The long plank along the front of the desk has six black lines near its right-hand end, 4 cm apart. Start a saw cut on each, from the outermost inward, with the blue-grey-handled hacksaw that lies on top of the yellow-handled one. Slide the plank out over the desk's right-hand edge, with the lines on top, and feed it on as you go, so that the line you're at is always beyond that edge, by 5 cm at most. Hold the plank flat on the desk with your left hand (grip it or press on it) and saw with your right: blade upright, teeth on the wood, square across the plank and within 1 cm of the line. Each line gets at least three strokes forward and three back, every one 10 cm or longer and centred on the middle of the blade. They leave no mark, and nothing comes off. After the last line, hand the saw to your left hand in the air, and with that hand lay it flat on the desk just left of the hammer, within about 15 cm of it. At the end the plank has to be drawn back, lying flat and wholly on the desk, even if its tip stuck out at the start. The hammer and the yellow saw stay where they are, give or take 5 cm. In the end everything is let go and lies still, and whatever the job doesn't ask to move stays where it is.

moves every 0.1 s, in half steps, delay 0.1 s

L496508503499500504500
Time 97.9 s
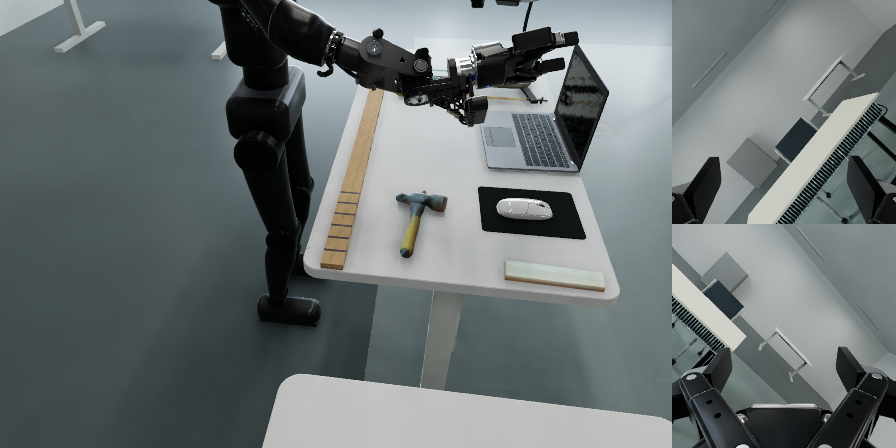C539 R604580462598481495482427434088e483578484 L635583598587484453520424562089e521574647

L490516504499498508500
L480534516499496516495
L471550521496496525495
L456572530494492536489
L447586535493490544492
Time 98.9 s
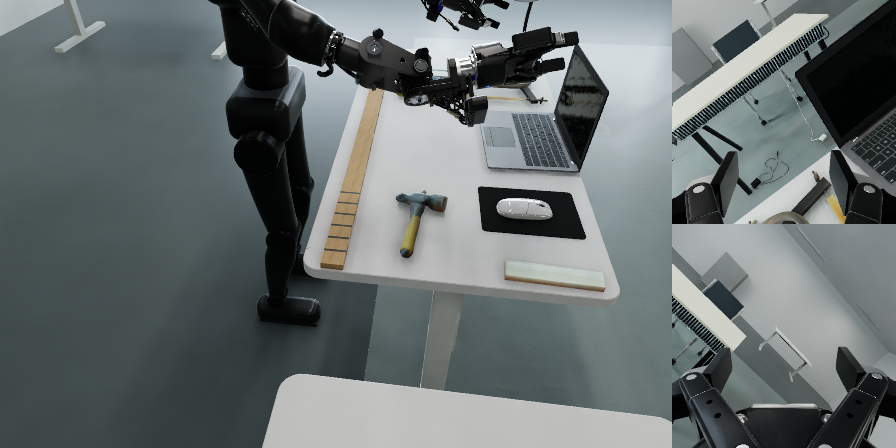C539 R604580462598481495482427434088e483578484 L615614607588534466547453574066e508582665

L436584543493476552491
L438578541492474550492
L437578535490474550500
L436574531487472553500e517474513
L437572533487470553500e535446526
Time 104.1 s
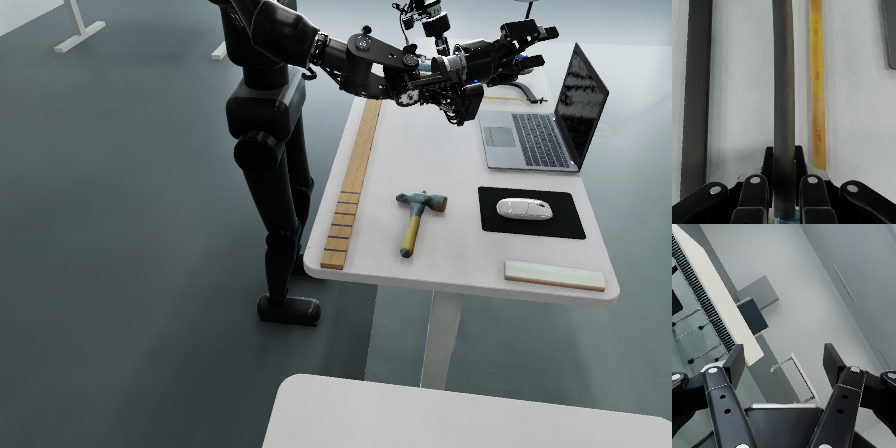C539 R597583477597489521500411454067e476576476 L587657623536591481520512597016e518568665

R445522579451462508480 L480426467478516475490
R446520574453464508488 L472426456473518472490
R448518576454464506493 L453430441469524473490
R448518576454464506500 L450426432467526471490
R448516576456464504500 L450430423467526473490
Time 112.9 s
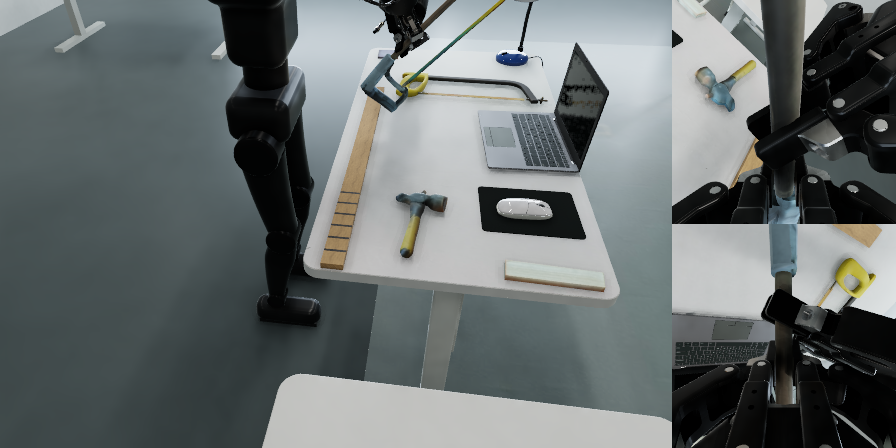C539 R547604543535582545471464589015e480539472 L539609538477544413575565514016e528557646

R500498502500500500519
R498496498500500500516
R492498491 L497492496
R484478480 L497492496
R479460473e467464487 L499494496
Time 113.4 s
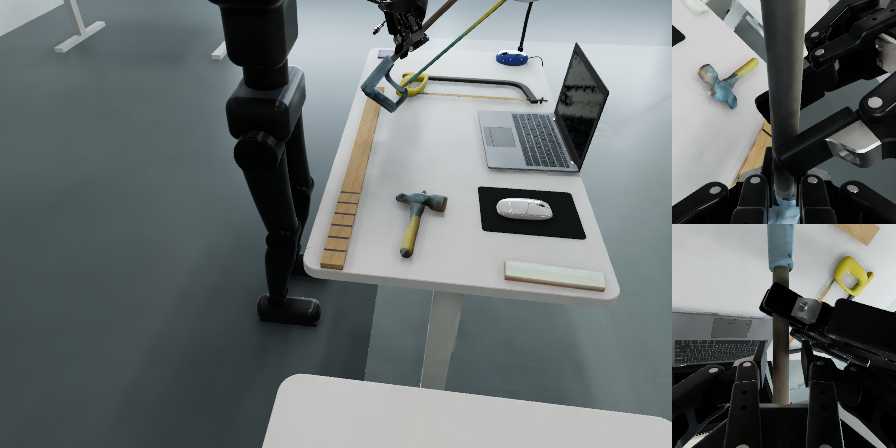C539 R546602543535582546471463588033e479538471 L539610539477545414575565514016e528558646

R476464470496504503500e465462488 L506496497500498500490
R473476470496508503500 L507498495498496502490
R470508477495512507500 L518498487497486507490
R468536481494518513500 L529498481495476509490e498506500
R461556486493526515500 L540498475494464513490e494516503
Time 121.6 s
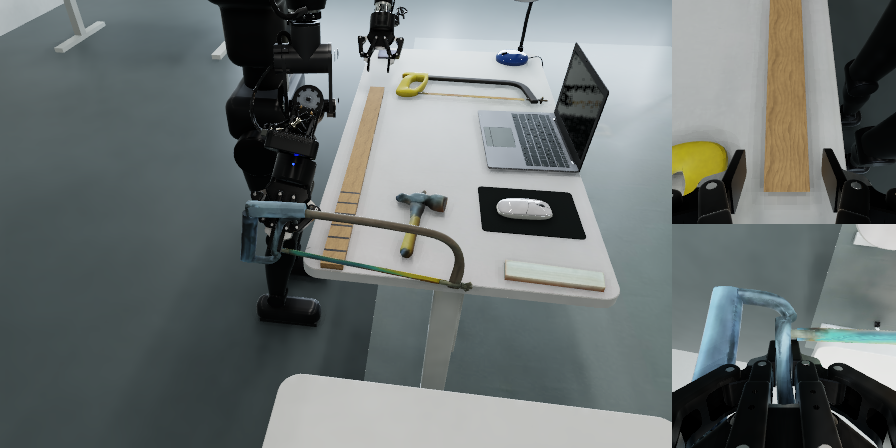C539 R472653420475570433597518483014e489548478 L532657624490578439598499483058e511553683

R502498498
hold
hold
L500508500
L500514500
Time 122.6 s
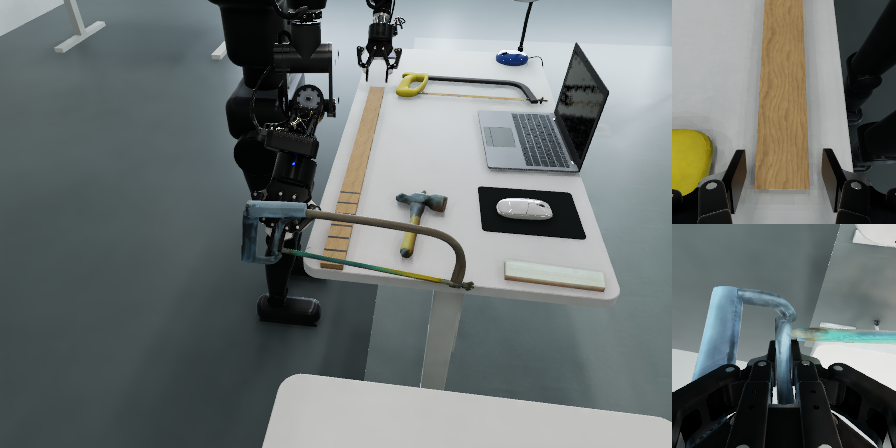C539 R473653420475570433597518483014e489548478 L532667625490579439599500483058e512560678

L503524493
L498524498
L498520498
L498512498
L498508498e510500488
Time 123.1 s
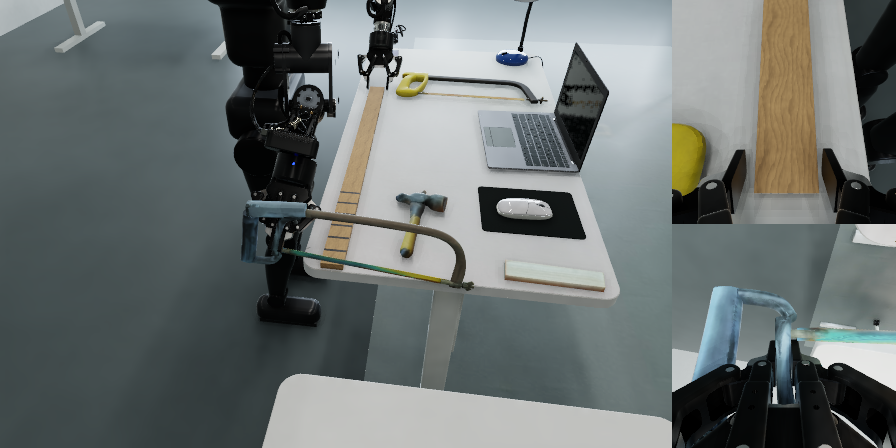C539 R473653420475570433597518483014e489548478 L532671624490579439599499483058e513564675

L500504498500500500460e512496488
L505498495500500500460
L505496495500500500460
L502498498500500500460
L502498498500500498460
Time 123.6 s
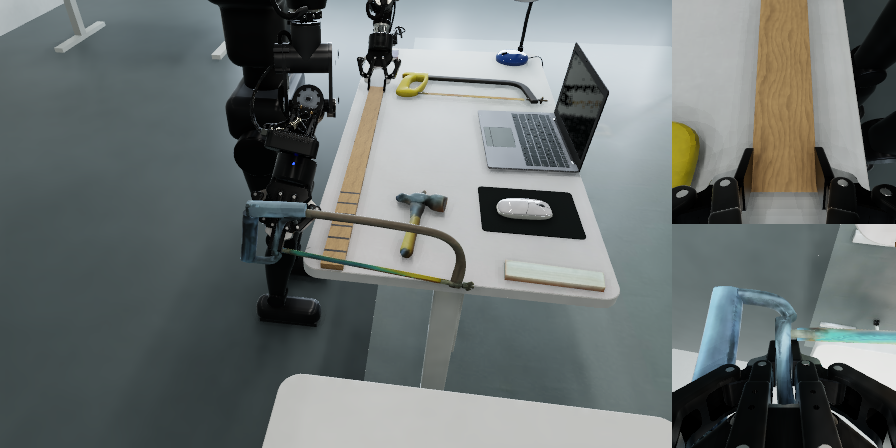C539 R473653420475570433597518483014e489548478 L532672624490579439599500483046e515564674

L502498498500500500460
hold
hold
hold
hold
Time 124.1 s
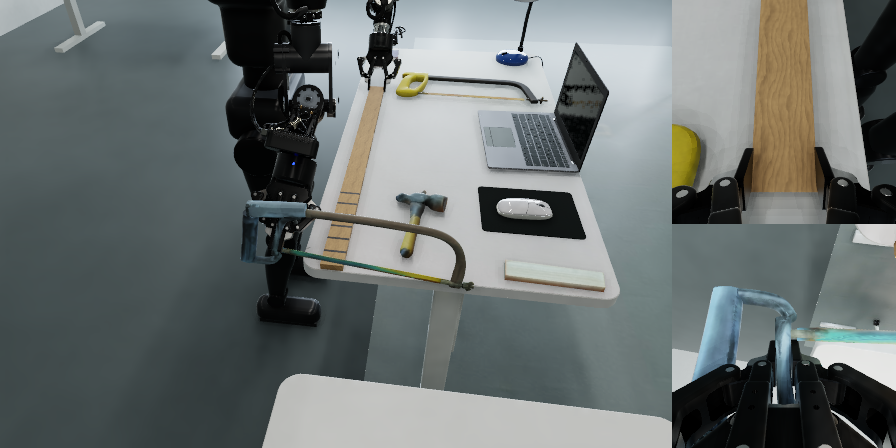C539 R473653420475570433597518483014e489548478 L532672624489579439599500483046e515563674

R500502500 L502494500
R500506500 L500488500
R500514500 L499488496
R502520502 L499494494
R502524502502498500490e513522514 L495496472
R501526504e513524516 L492498453
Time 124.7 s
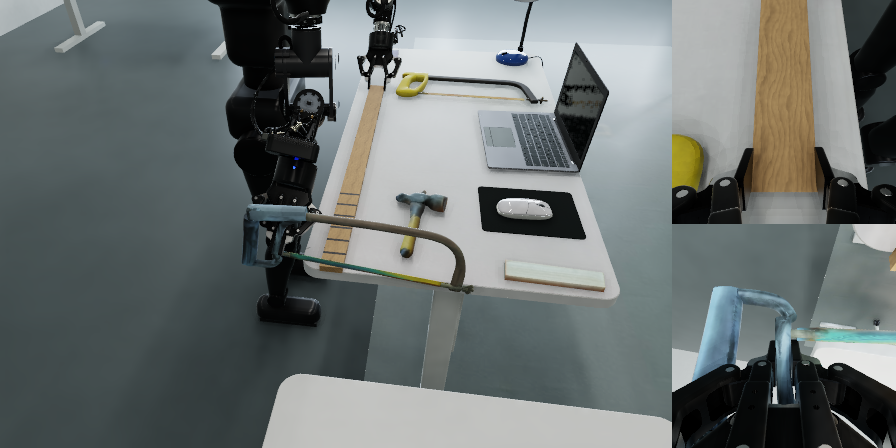C539 R473656420476570433597517482014e490551479 L531671622490579440599500483046e516562673

R500520502502498500490 L488498433
R502518502 L485496425e519500470
R500512500 L487496437e518500473
R500506502 L492498451
R498506502e510508512 L493502473
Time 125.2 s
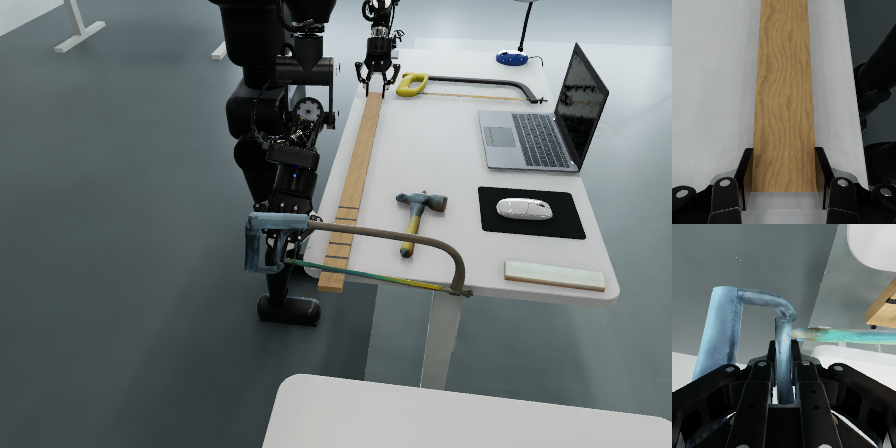C539 R473659420476570433597517484014e491555480 L530671609490579440599500484046e519562669

R498510502e513512514 L494506487
R502516502 L495506495
R502522502 L495506497
R498520500 L495504497
R498516500 L495502497
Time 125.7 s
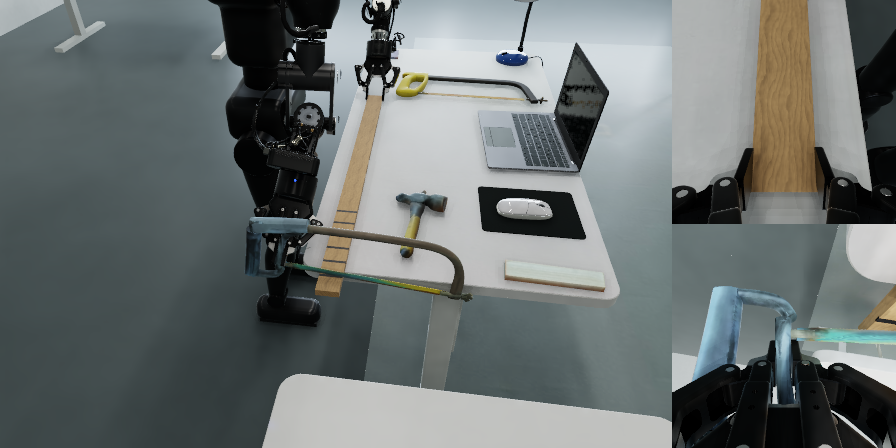C539 R473662420477570433597517484014e492558482 L529672607490579440599500483046e519563668

R498508502 L497502496
R497506505 L497500496
R497504507 L495500497
R499504506 L495500497
R499504504 L495500497
R499504504
R499504504
R499504504
R498502502
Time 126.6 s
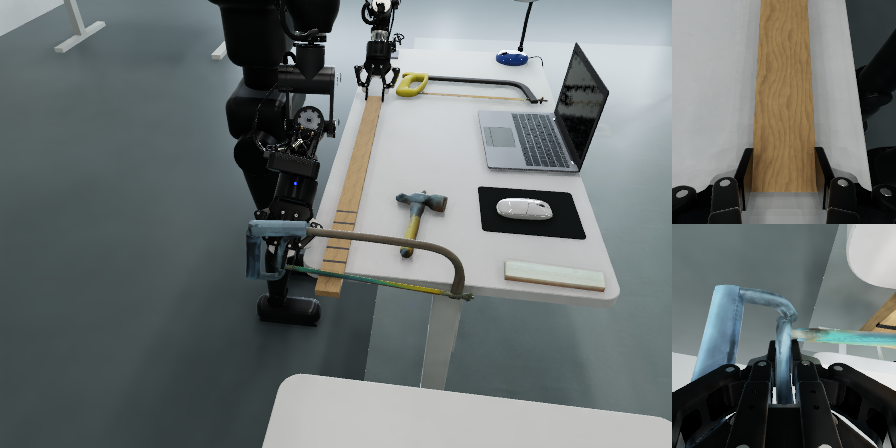C539 R473664420476570433597517483014e492559482 L529672607490579440599500483046e519564667

hold
hold
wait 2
R468500505
R439500509500498502490
R383496516
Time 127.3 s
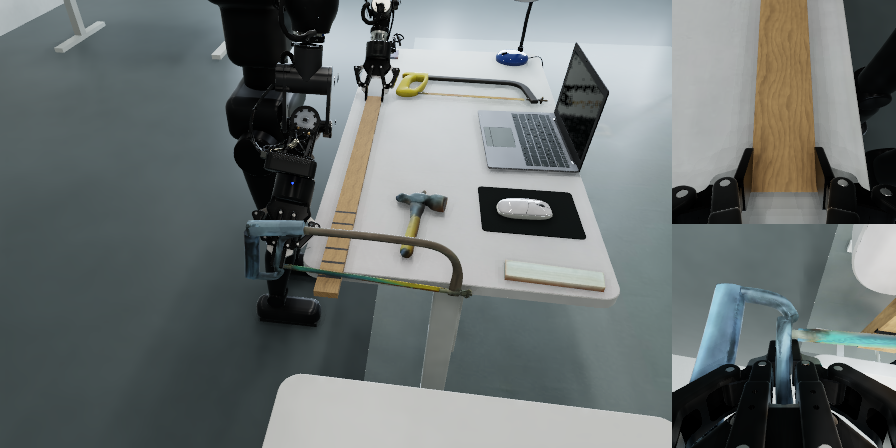C539 R471664421478571433598516485014e491559481 L529672606490579439599500483046e519564667

R347494520500500502490 L503500504
R355492519 L503500504
R384490512e475522486 L503500504
R473494499e515512514 L503500504
R539496489 L503500504
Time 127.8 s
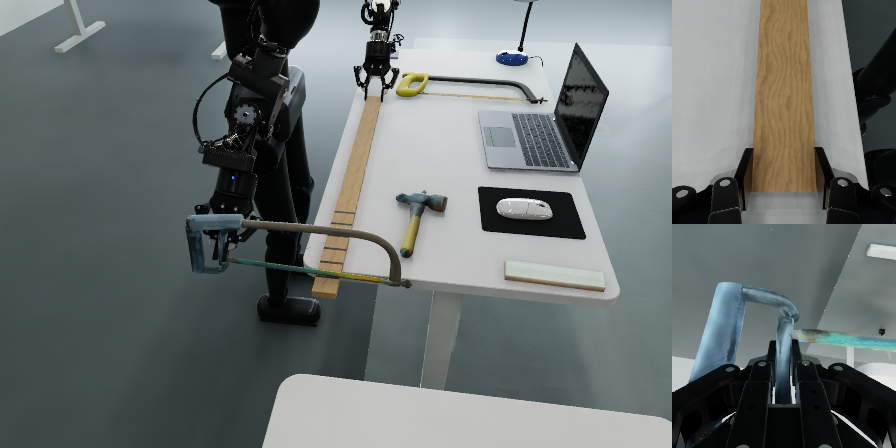C539 R444663425477571434597517485015e484561476 L528672606489579439598500483046e519564667

R622504479 L503500504
R657504471 L503500504
R648504475499494496490 L503500504
R614502480497494496490 L503500504
R555500489 L503500504
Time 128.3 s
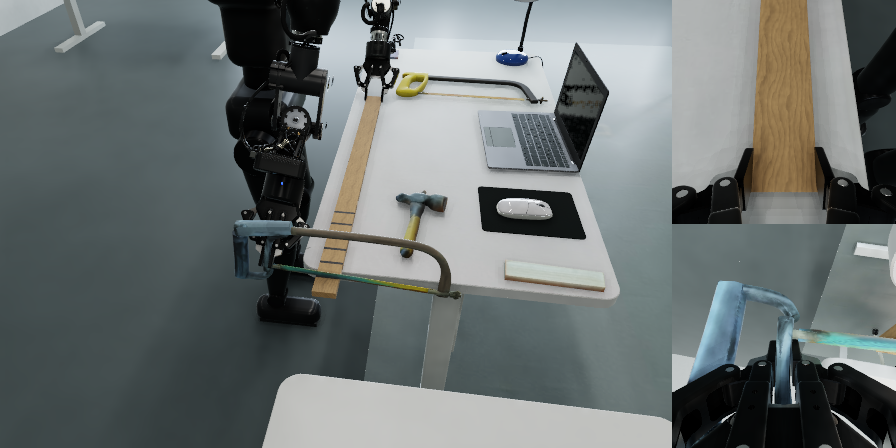C539 R469664421476571434597518485015e492560483 L529672606489579439598500483046e519564667

R526500496 L503502504
hold
hold
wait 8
R468498503
R435498509
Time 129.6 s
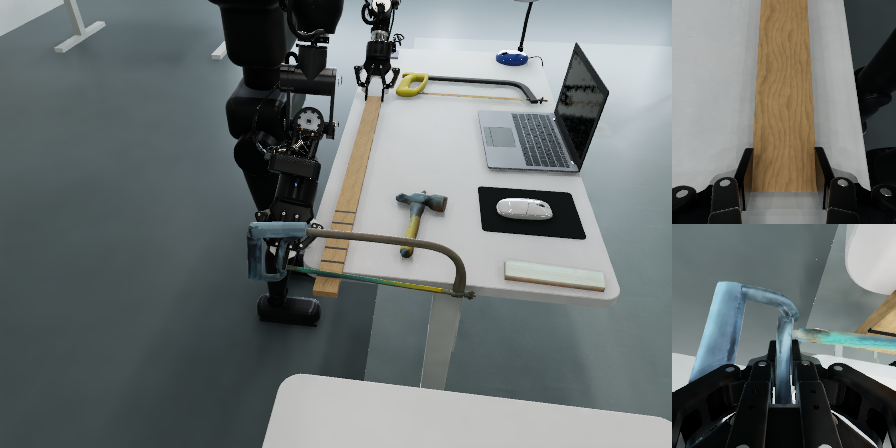C539 R473664420478571433598517486014e493561484 L529672607490579439599500483046e519564667

R376498521
R344496527
R352494525501504504490
R382494520501504504490
R471500507e508514511
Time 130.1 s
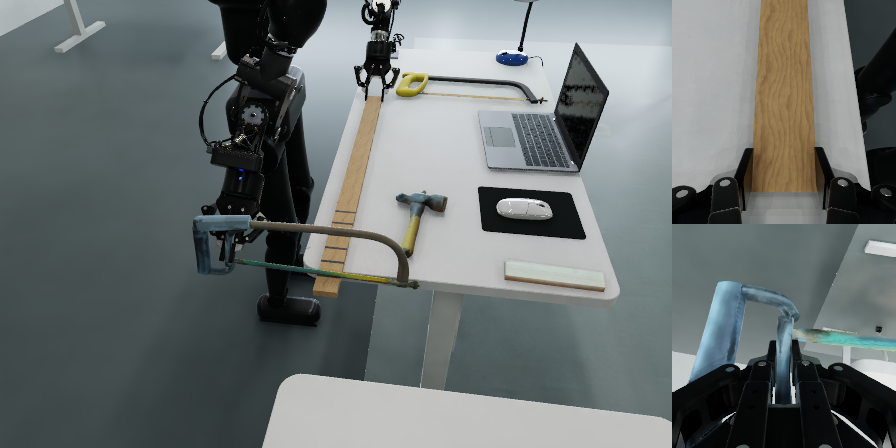C539 R447663424479570432598517487014e487562478 L529672607490579440599500483046e519564667

R534500494e538502534
R621506483
R661510478
R647510481
R613508487
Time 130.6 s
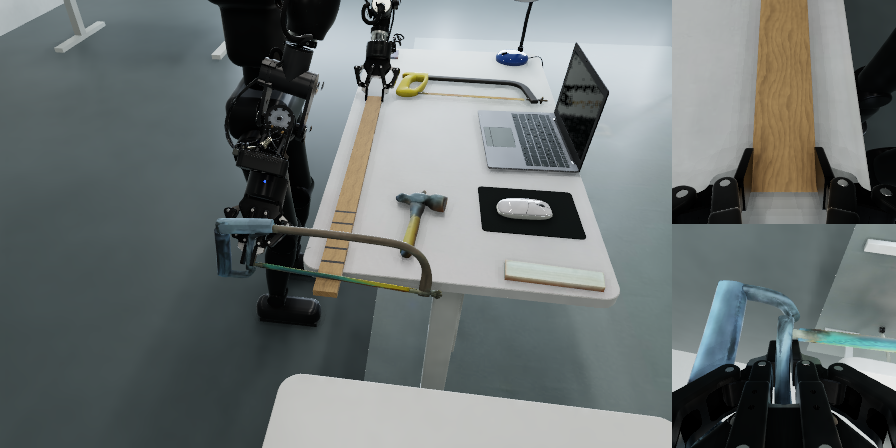C539 R462663421476570433597518484015e492562484 L529672607490579440599500483046e519564667

R520506501
R459502509
R378498523
R343496529
R354494525501506504490
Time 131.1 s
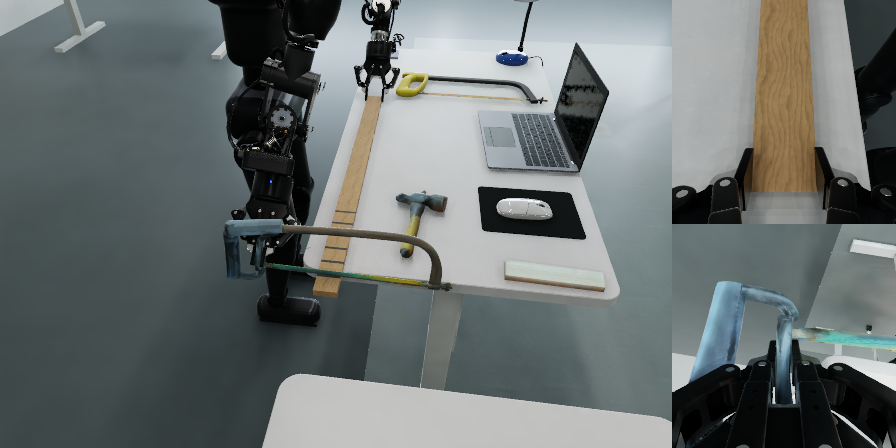C539 R459664423480570432598516488014e492562484 L529672607490579440599500483046e519564667

R386494520501506504490
R473500507
R536500496e529498527
R615506482e551486546
R658510477
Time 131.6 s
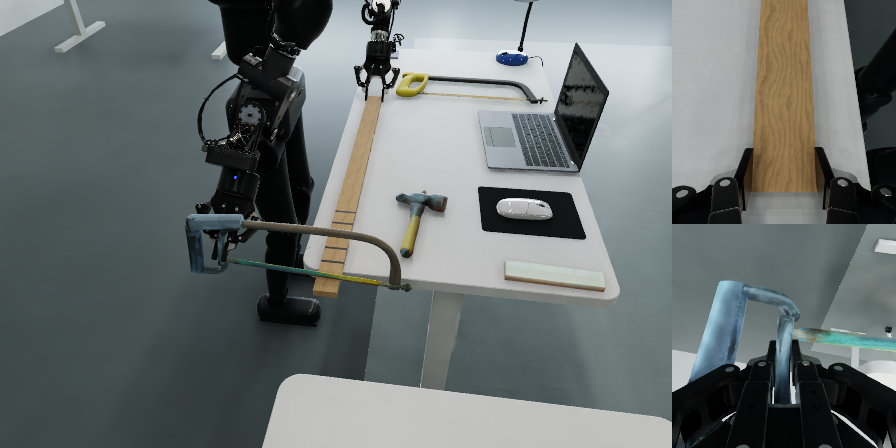C539 R448663424475570433597519483015e489564482 L529672607490579440599500483046e519564667

R649510480501494496490
R613508487502494498490
R520506501
R459502511
R378498523
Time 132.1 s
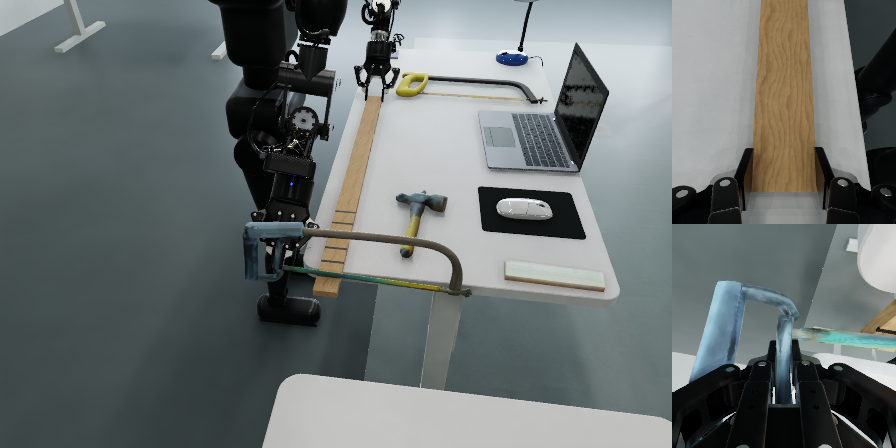C539 R470664420479570432598517487014e495563488 L529672607490579440599500483046e519564667

R342496527
R354496525501506504490
R384496520501506504490
R473498507
R534500496
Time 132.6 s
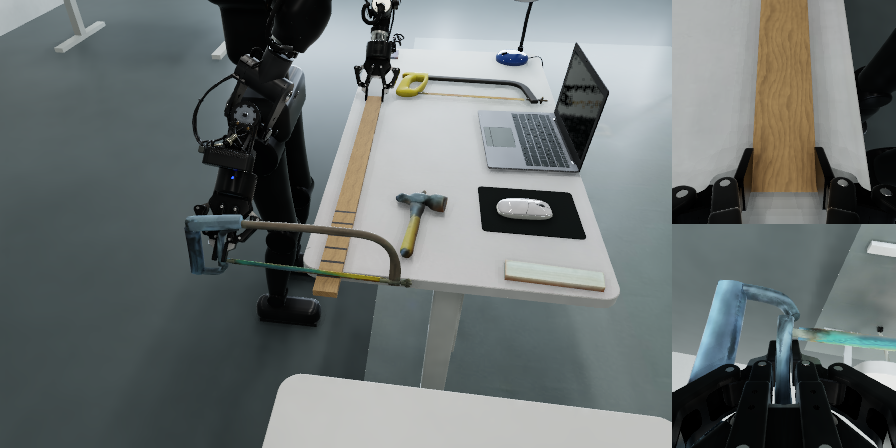C539 R444663425478570432597517486015e489565482 L529672607490579440599500483046e519564667

R615506482
R656508477
R647508481501494496490
R613508487501496496490
R552500495 L500494498
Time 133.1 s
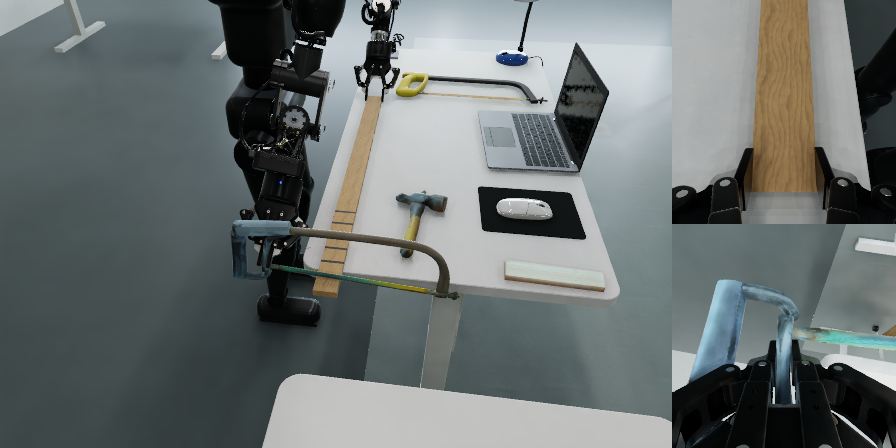C539 R468664420476570433597518484014e495562487 L529672607490579440599500483046e519564667

R522490500 L500488498
R500482502 L502488502
R500478498 L505492503
R504484497 L503496493
R502492500 L501498482
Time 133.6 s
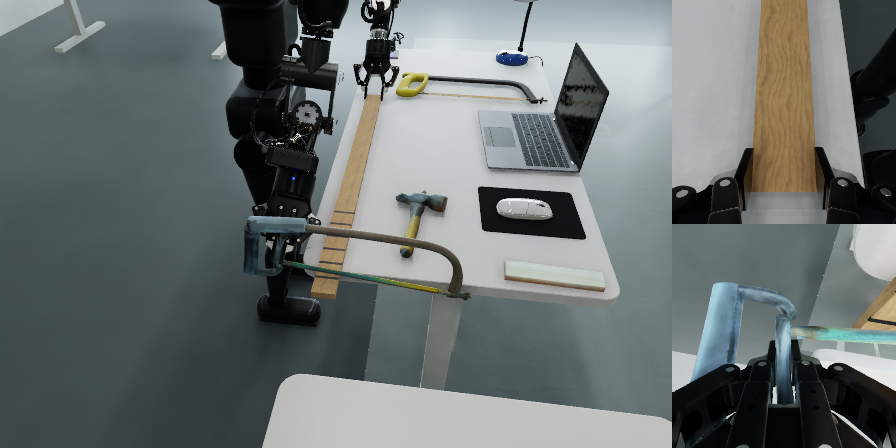C539 R473660420477570433597518485014e497559489 L528670606489579439599500483046e519563667

L498500466
L496500452
L493500457
L494500466
R500504500 L497502480
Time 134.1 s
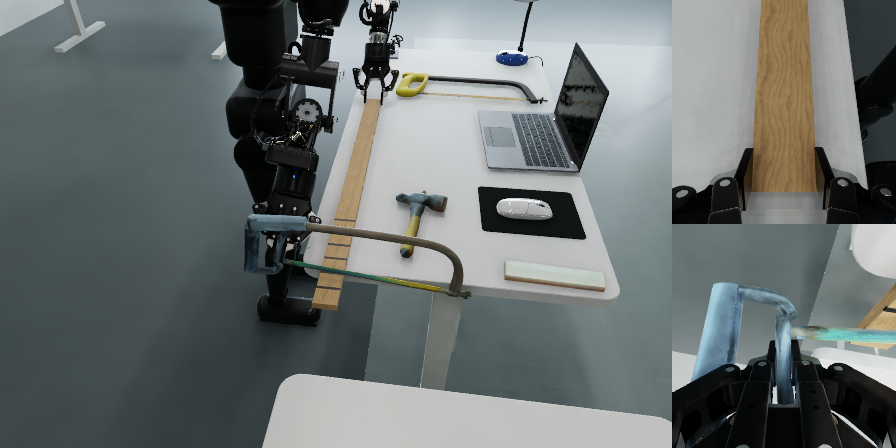C539 R473660420477570433597518485014e497559489 L527671598490579440599500484046e520564664

R500506500 L498504488
R500516502 L499506494
R500522502 L499506496
R498520502 L500504498
R498516502
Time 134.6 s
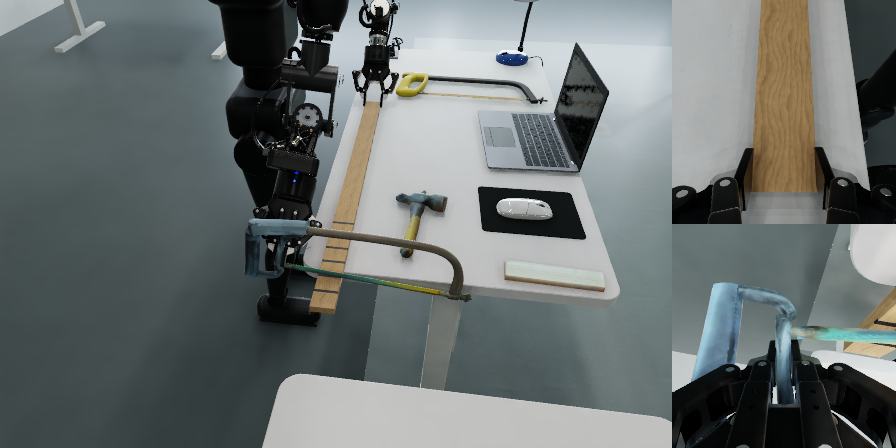C539 R473663420477570432597517485014e496561489 L527672597490579440599500483046e521565663

R499512506
R499508506
R499506506
R499506506
R499506506
R499506506
R501506506
R501504506
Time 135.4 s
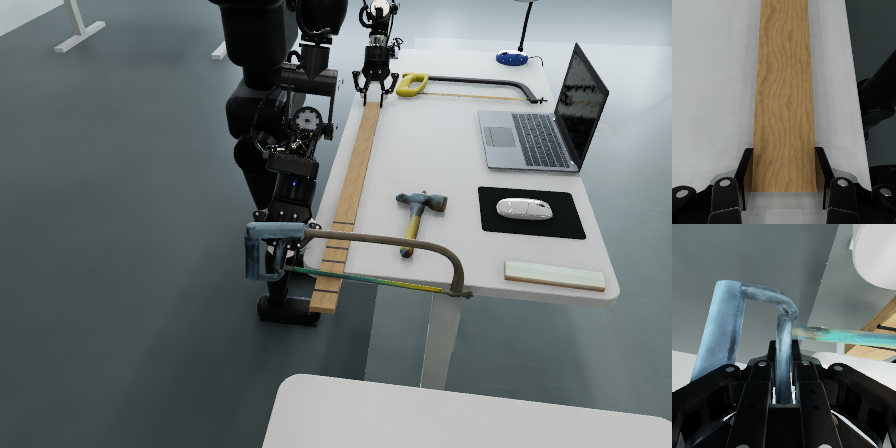C539 R473664420477570432597518485014e496562489 L527672597490579440599500483046e521565663

R501502504
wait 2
R469500507
R439500513
R379494519496502503490
R341490521497502505490
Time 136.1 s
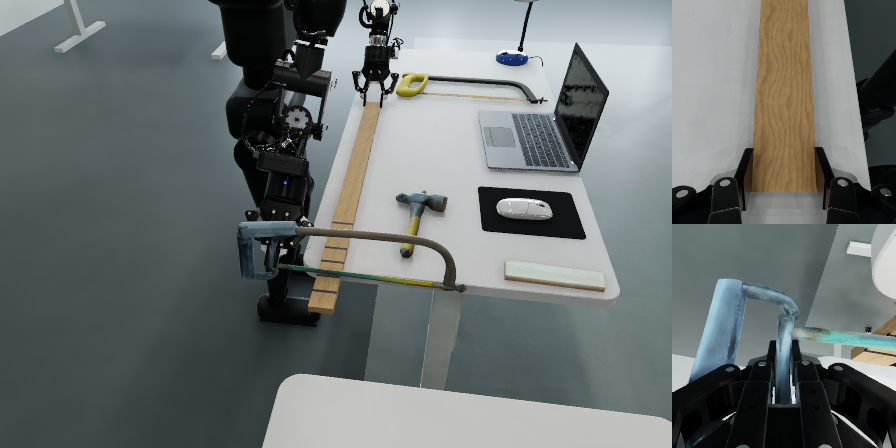C539 R467665422480571432598515487014e495563487 L527672597490579440599500483046e521565663

R349488520497506507490
R384488510495506505490
R473492497
R532492486e527496526
R611496473e546482545
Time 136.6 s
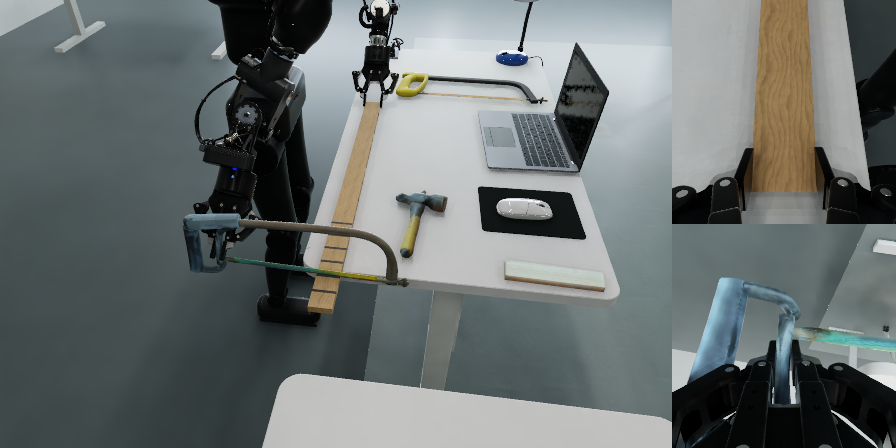C539 R446663426475569432597518483015e490566483 L527672597490579440599500483046e521565663

R657498469
R649500472499494496490
R614500478499494496490
R521498490
R458496501
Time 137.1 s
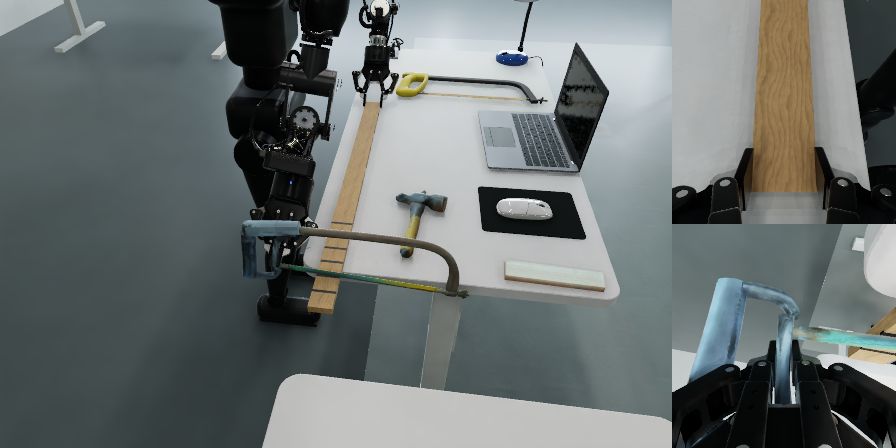C539 R472664421478570432597517486014e496564490 L527672597490579439599500483046e521565663

R379494515
R337490520499504504490
R349488518499506506490
R382488510497506507490
R471492495
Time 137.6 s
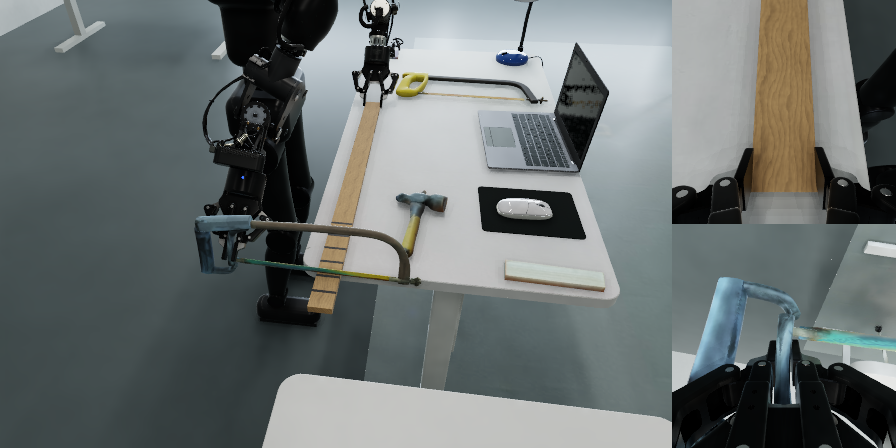C539 R447664426479570432598517487015e492566485 L527672597490579439599500483046e521565663

R534492486
R611496475
R657500469e542478545
R647502471499494496490
R614502478499494496490
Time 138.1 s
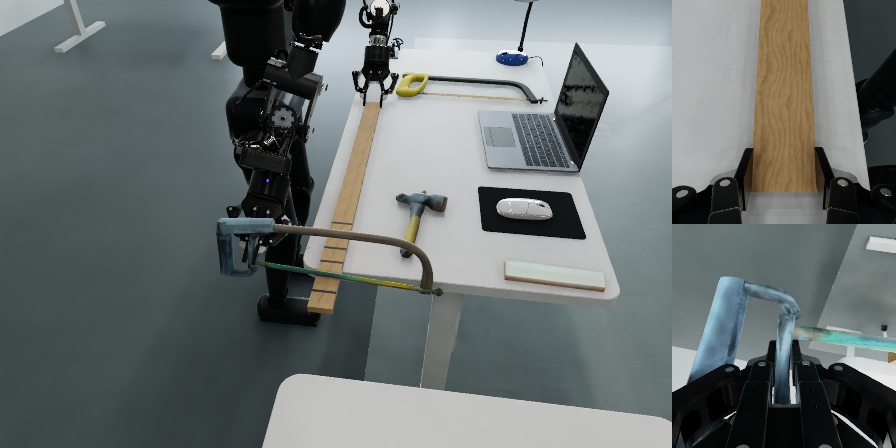C539 R463664422475569432597519484015e495564488 L527672597490579439599500483046e521565663

R521498492
R460496503
R381494514
R337492520
R347490518499506506490
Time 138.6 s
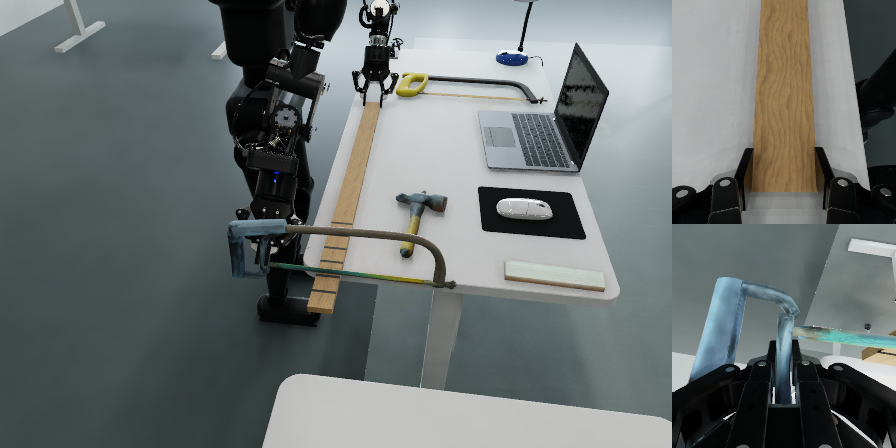C539 R457664424480570431598515488014e495565488 L527672597490579439599500483046e521565663

R380488513497506507490
R471490497
R532492486
R613496472
R657500469
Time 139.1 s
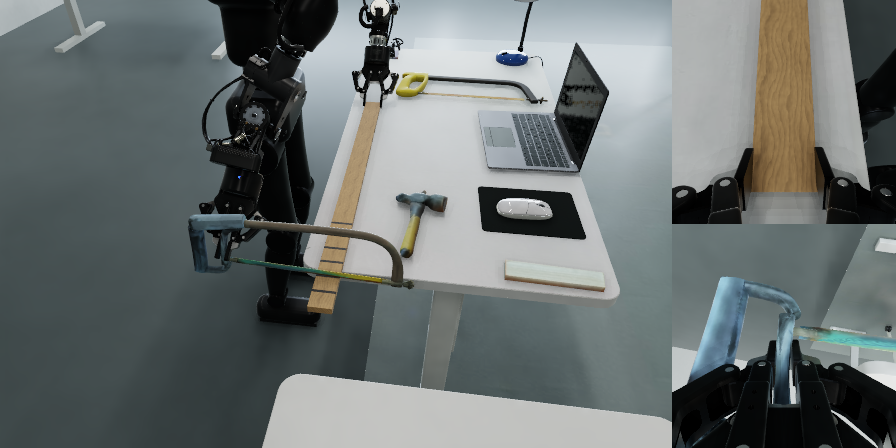C539 R449663425474569432597520483015e492566485 L527672597490579439599500483046e521565663

R647502473499494494490
R612502479499494496490
R519498491
R460496501
R381494516
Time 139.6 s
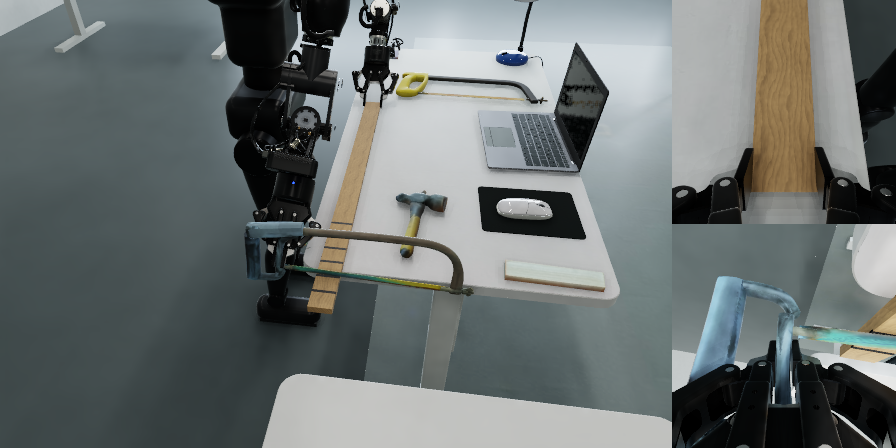C539 R471664421479569431598517487014e496564490 L527672597490579439599500483046e521565663

R337492522
R347490518499506504490
R380488511499506504490
R439482500 L500494500
R471476497e505500505 L500488500
